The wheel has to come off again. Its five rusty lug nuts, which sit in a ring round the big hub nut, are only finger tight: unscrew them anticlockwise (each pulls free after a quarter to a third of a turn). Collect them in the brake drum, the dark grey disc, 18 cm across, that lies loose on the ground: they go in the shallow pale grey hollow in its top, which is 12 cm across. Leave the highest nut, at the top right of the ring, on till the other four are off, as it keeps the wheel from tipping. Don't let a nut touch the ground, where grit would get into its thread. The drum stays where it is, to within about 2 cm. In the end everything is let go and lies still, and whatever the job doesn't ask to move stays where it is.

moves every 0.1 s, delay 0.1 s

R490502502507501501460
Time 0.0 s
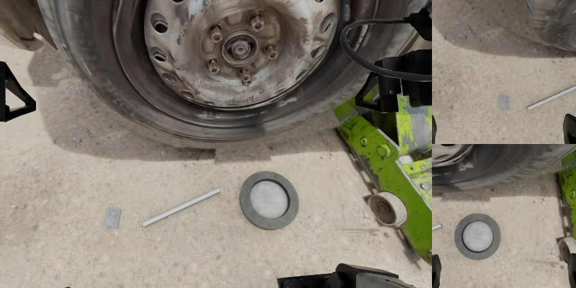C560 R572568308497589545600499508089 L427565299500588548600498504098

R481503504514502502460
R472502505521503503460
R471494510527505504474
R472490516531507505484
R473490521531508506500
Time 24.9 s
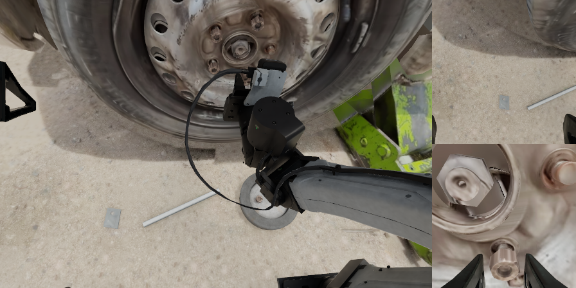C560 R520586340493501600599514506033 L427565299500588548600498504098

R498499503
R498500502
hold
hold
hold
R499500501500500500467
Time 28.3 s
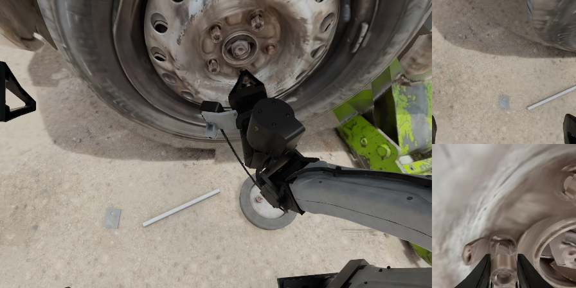C560 R521585339494501600461408499021 L427565299500588548600498504098

R500500489
R500500491
R501500492
R501500493
R501500493
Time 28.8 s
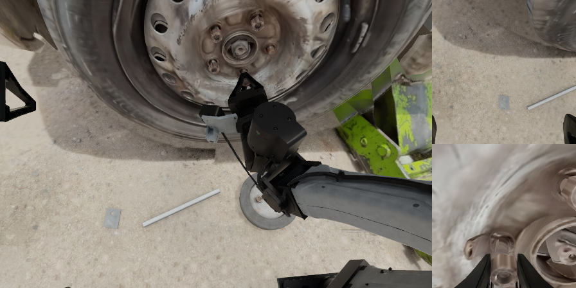C560 R521585338493501600460408498021 L427565299500588548600498504098

R501500493
R501500493
R501500493
R501500494
R501500497
R501501499
R502502499
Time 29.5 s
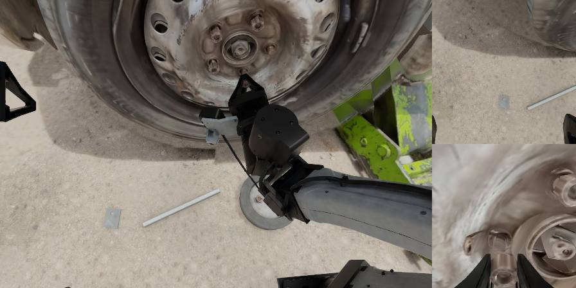C560 R521585336492501600460408498021 L427565299500588548600498504098

R502502499
R502502499
hold
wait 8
R502504489494500504490
R504508478488499507490
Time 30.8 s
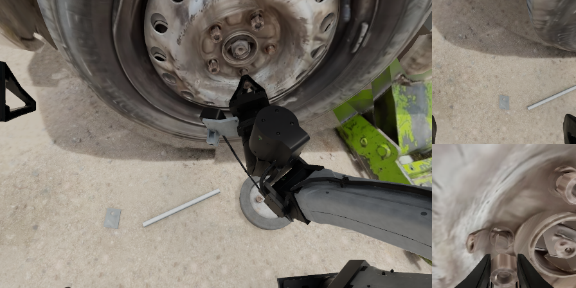C560 R521585335493502600461408499021 L427565299500588548600498504098

R510520468481500512490
R515534465476501514490
R519553468470503514490
R520566470466504514490
R520569472465505514490
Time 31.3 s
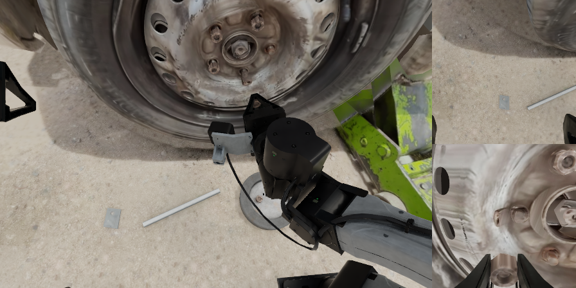C560 R526591323491522597479404520021 L427565299500588548600498504098

R520570472465505515490
R521569474466507515490
R521568475466508515490
R518566476466509515490
R517564476467510515490
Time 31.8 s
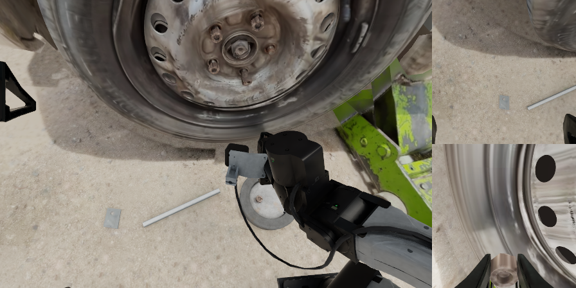C560 R535613314493555583499417555021 L427565299500588548600498504098

R515565477467511515490
R515567477467511514490
R513566478467512513490
R511563480468513513490
R509561481469514512490
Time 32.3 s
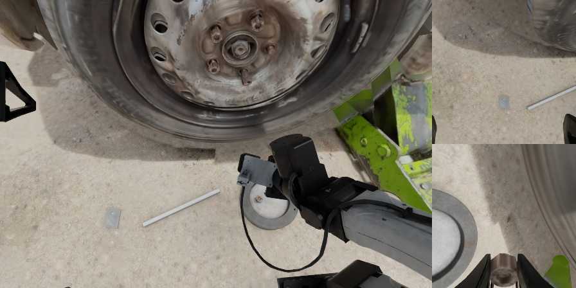C560 R543636308496581558521444580021 L427565299500588548600498504098

R508559484470515512490
R505555489471515511490
R501552495473516510490
R498546500476516509490
R497544499478515508490
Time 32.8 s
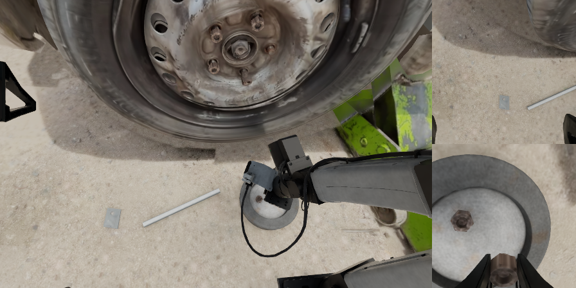C560 R548660303498597525542478588021 L427565299500588548600498504098

R497535498482513506490
R498529496484510505490
R498522494487508504490
R499518491487506503490
R499515489488505502490
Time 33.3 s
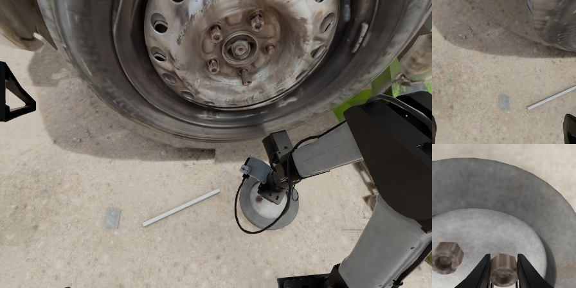C560 R548669306497599513553491584021 L427565299500588548600498504098

R500513488489504502490
R500510487490503502490
R501509486491502502490
R501509486491502502490
R501509486491501502490
